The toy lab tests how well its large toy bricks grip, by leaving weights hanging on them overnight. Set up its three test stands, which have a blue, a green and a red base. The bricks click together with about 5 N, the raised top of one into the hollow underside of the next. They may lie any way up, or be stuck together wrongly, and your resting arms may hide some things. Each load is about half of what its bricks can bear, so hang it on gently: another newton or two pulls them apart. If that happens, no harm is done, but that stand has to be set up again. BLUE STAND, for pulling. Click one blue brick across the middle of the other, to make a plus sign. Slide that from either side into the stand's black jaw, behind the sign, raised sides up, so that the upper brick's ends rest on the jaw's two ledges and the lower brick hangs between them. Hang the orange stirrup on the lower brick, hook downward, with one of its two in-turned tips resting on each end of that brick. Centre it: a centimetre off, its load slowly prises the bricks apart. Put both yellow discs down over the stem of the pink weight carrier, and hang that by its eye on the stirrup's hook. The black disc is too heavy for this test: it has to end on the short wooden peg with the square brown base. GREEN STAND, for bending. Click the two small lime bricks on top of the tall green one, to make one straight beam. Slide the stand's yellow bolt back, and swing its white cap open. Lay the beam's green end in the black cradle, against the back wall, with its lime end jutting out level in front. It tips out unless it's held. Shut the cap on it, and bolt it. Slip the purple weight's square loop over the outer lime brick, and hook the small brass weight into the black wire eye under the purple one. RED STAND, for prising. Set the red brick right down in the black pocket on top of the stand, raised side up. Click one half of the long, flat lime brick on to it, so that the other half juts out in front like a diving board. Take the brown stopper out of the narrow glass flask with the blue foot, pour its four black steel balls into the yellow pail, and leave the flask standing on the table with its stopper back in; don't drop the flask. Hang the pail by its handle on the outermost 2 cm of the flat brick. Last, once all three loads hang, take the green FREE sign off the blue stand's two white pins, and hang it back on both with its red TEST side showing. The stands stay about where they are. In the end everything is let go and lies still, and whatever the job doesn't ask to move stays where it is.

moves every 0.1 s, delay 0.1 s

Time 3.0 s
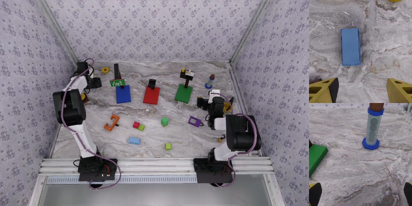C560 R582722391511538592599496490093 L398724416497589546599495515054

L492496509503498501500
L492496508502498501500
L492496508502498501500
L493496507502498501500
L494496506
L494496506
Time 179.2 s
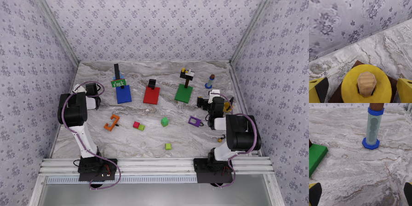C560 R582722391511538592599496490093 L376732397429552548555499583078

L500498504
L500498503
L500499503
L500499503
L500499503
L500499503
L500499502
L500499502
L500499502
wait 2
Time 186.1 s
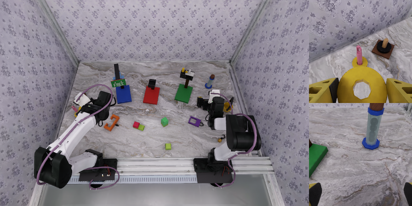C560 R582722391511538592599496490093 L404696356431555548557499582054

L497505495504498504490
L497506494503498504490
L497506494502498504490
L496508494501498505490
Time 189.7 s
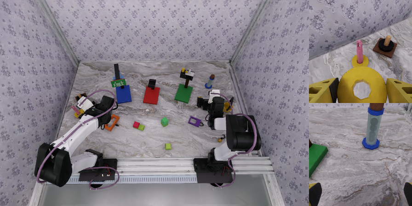C560 R582722391511538592599496490093 L403702356429552548556498583054

L482475525502498493490
L481474530502501494490
L481477530501503495490
L482480530501505497490
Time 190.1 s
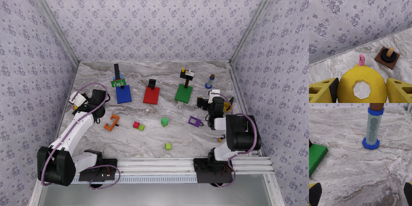C560 R582722391511538592599496490093 L395695360428554544550495587054

L484481530502506498490
L484481530503507498490
L483491526502506499490
L483501523501506499490
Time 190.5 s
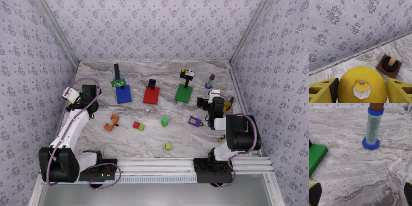C560 R582722391511538592599496490093 L389693363428555543550497587054

L485506523502506500490
L486510522502506500490
L486515519503506501490
L487515517504505501490
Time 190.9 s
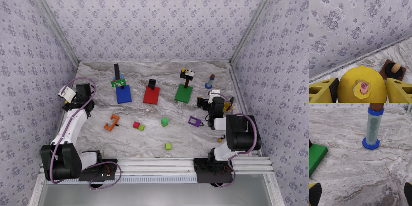C560 R582722391511538592599496490093 L382696366428554543551499586054

L490511516505504501490
L493508517505505501490
L495506517506505501490
L495507515505504501490
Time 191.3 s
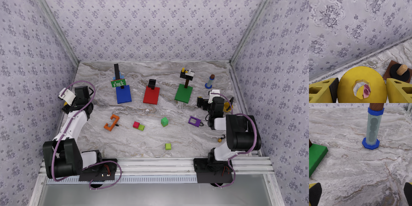C560 R582722391511538592599496490093 L380701366427553543551501586054

L496506515505504500490
L497505514505504500490
L498505512505504500490
L499506511505504499490
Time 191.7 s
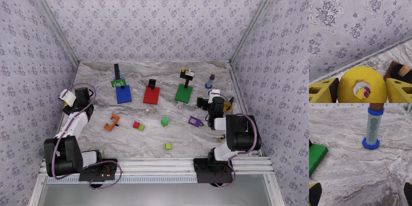C560 R582722391511538592599496490093 L379703367426551544551501586054

L499505511505504499490
L499502511504503499490
L499500511504503499490
L499499511504503499490
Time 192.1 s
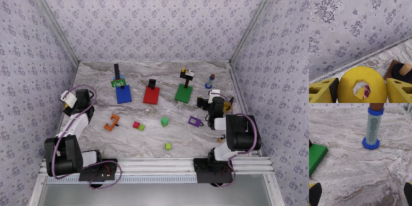C560 R582722391511538592599496490093 L379705366426551545552500586054

L499499511504503499490
L499499511503503499490
L499500510503503499490
L499500510503503499490
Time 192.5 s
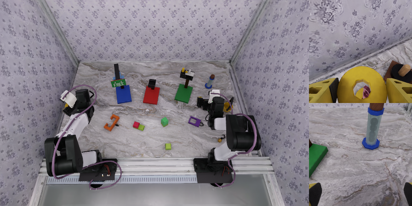C560 R582722391511538592599496490093 L379704367426550545552499586054

L499500510503503499490
L499500510503503499490
L500500510503503499490
L500500510503503499490
L499500510503503499490
L499500510503503499490
L500500510503503499490
L500501510502503499490
L499501509502503499490
L499500509502503499490
L500500509503503499490
L500500510503503499490
L500500509503503499490
L499500510503503499490
L499500510503503499490
L499499510503503499490
L500500510503503499490
L500500510503503499490
L499500509503503499490
L499500509503503499490
L499500510503503499490
L499499510503503499490
L500499510503503499490
L500499510503503499490
L499499510503503499490
L499499510503503499490
L499499510503503499490
L500499510503503499490
L500499510503503499490
L500499509502503499490
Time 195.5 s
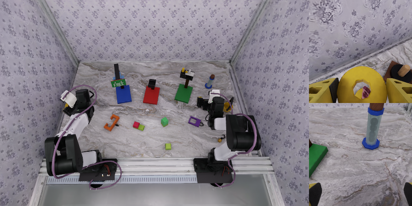C560 R582722391511538592599496490093 L379705367426550546552499585054

L500499508502503499490
L500499508502503499490
L500499508502503499490
L499499508503503499490
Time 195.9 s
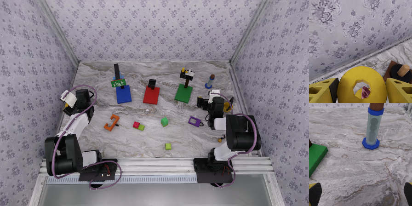C560 R582722391511538592599496490093 L379705367426550546552499585054

L499499508503502498490
L500499507503502498490
L500500507502502499490
L500499507502502499490
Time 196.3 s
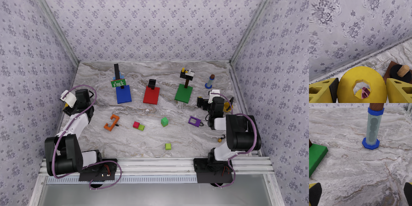C560 R582722391511538592599496490093 L379705367426550546553499585054

L500499507502502499490
L500499507502502499490
L500499507502502499490
L500499507502502499490
L500499507502502499490
L500498506502502499490
L500497504
L500497503
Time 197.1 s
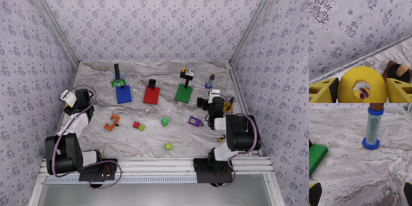C560 R582722391511538592599496490093 L379705368428550547554498584054

L500497503
L500497503
L499497502
L499497502
L500497502
L500497502
L500497502
L500497502
L500497502
L500497502
L500497502
L500497502
L500497502
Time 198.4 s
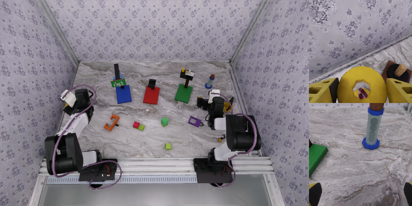C560 R582722391511538592599496490093 L379705369428550548554497584054

L500498501
L500498501
L500498501
L500498501
L500498501
L500498501
L500498501
L500498501
L500498501
L500498501
L500498501
L500498501
L500498501
hold
L500498501
L500501501
L500505501498500500490
L500507501
L499510501497500500490
L499510501497500500490
L500509501497500500490
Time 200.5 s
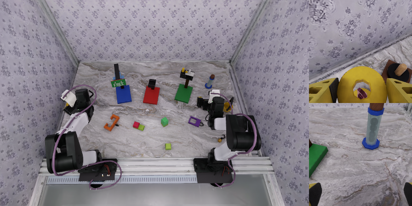C560 R582722391511538592599496490093 L379706369428551547554499584054

L500507500
L500505500
L500503500
L500503500
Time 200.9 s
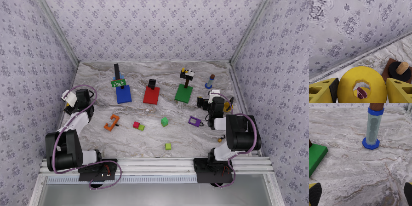C560 R582722391511538592599496490093 L379708370428552546554500584054

L500503500
L500503500
L500503500
L500502500
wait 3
L500504499
L500508499500501501490
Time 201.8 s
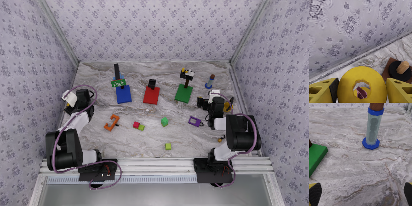C560 R582722391511538592599496490093 L379708370428552546554500584054

L500508499
L500511497
L501516494499501501490
L501519493
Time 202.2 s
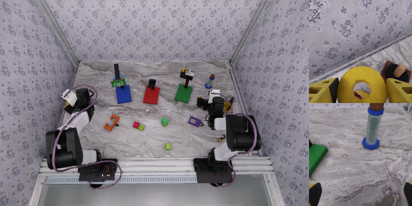C560 R582722391511538592599496490093 L378708371428550548555498583054

L501519493
L501517494499501501490
L501515494
L501515493
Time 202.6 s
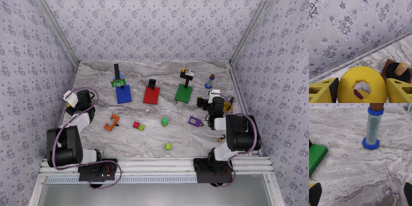C560 R582722391511538592599496490093 L378711371428549549556499583054

L501512493
L501510493
L501511492
L501511492
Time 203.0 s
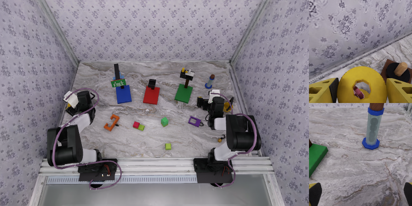C560 R582722391511538592599496490093 L378711372428548550556498583054

L501512492497500499490
L501512492497500499490
L501512492497500499490
L501512492497500499490
L501512492497500499490
L501511492497500499490
L501508495
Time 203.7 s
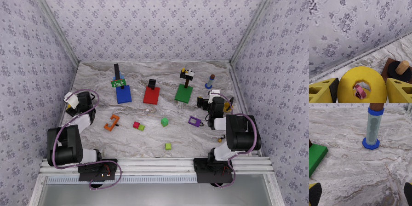C560 R582722391511538592599496490093 L378713370428549549556499583054

L500503498
hold
L500502499
hold
L500502499
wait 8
L500504499
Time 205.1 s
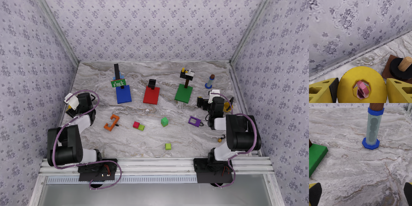C560 R582722391511538592599496490093 L378714370428549549556499583054

L500506499
L500507500
L500502501
L500498502
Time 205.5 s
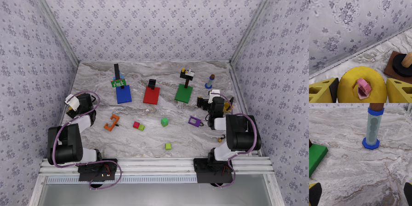C560 R582722391511538592599496490093 L379716369428551548556501583054

L500496503
L499496503
L499496503503500501490
L500496503
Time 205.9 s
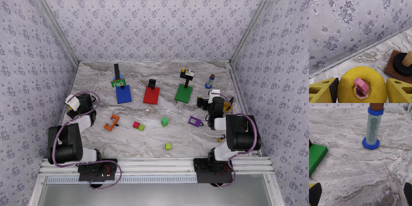C560 R582722391511538592599496490093 L379717369428551548556501583054

L500496503
L499495503
L499495503
L499496503
L500496503
L500496503
L499495502
L499495502
L500495503
L500495503
L499495502
L499495502
L500495503
L500495503
L499495503
L499495502
L500495502
L500495503
L499495503
L499495503
L500495503
L500495503
L500495503
L500495503
L499495503
L499495502
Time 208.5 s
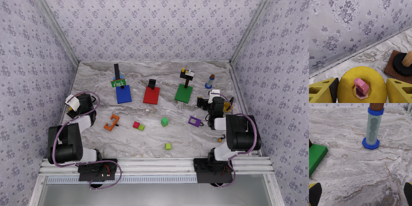C560 R582722391511538592599496490093 L379717369428551548556501583054

L500496502
L500496502
L500496502
L500497502
L500497502
L500497502
L500497501
L500497501
L500497501
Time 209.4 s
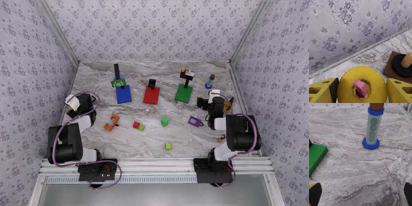C560 R582722391511538592599496490093 L379716369428550549556500583054

L500497501
L500497501
L500497501
L500497501
L500498501
L500497501
L499498501
L499498500
L500498500
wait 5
L499501500499499500490
L499505499498499500490
L499505499
L499508499497499500490
L499509499496499500490
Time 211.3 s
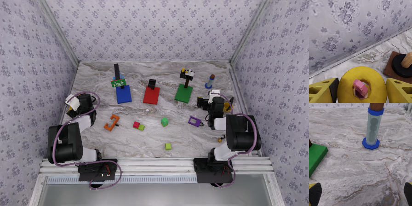C560 R582722391511538592599496490093 L378717369428550548556501583054

L499508499496499500490
L499508499497499500490
L499508500496499500490
L499508500496499500490
